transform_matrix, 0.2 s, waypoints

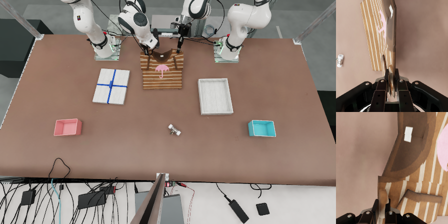R 101 -146 155, -28 -6 -96, 94 18 -29, 14. L 95 94 151, 58 -22 -79, -78 14 -61, 13. Camera 872 33 1034, -31 -1 -95, -2 100 0
right matrix: -0.192 0.939 -0.285 0.101 0.981 0.182 -0.062 -0.146 -0.006 -0.291 -0.957 0.155; gripper: 0.014
left matrix: -0.245 -0.780 0.576 0.095 -0.965 0.142 -0.219 0.094 0.089 -0.610 -0.788 0.151; gripper: 0.013

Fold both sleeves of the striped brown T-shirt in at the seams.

right matrix: -0.168 0.936 -0.308 0.081 0.986 0.163 -0.044 -0.138 0.010 -0.311 -0.950 0.128; gripper: 0.000
left matrix: -0.250 -0.746 0.618 0.082 -0.964 0.129 -0.235 0.102 0.096 -0.654 -0.751 0.124; gripper: 0.000
